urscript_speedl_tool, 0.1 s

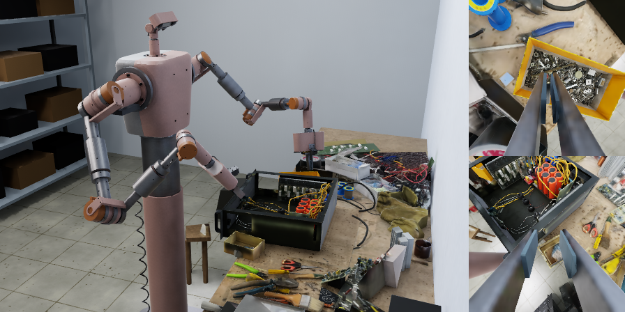R 13 668 1468, 57 77 29, 46 0 -89, 27. L 343 785 2003, 6 96 -28, -94 -4 -33, 5. Camera 879, 0 34 94, 100 0 0

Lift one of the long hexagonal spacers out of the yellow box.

speedl(in_tool([0.000, 0.000, 0.000, 0.00, 0.00, 0.00]), a=5) # right
rq_move(169) # right
speedl(in_tool([0.030, 0.033, 0.007, -0.07, 0.00, -0.28]), a=5) # left
rq_move(251) # left
